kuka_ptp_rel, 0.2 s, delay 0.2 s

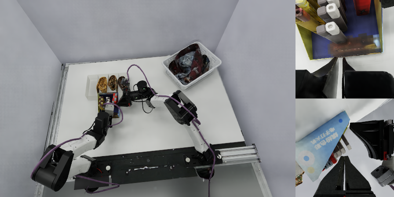R joints 38 133 82 40 -52 23, 349 151 91, -2 99 -13, -85 6 53, 0. L joints -27 72 16 21 -20 -1, 291 225 36, 84 -4 -54, -16 -97 -18, 8. Camera -128 -1 987, 48 -3 -87, -9 -100 -2

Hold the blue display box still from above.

L: PTP_REL {A1 0.10, A2 -0.02, A3 -0.05, A4 0.04, A5 0.09, A6 0.07}
L: GRIP(7.0)
